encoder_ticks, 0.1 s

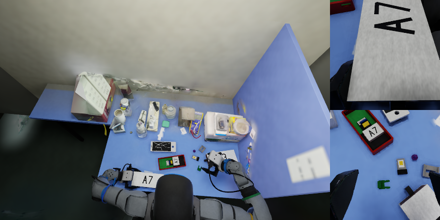R joints 4 -78 -4 -26 46 29 50, 222 -172 138, 31 63 -71, 90 -44 0, 81. L joints -25 75 -91 37 -51 -70 -51, 121 183 13, -1 -87 -49, -100 2 -1, 74. Camera 6 42 1026, 50 2 -87, 8 -100 2
2099,1166,1998,1748,2573,2372,2612,81,1765,2900,1011,2464,1468,1255,1472,74

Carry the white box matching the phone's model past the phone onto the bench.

2095,1170,2008,1736,2569,2376,2602,82,1766,2900,1011,2465,1468,1255,1472,82
